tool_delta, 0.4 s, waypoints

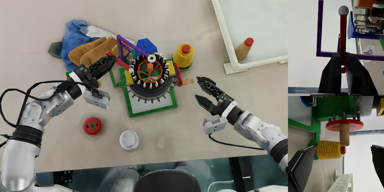R 157 790 230, -73 21 65, -6 -97 25, 73. L -78 667 272, 77 5 63, 1 100 -9, 6. Camera 927, 0 96 26, 100 0 0

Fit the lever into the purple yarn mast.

R500500500500500500501 L502492500503500501494
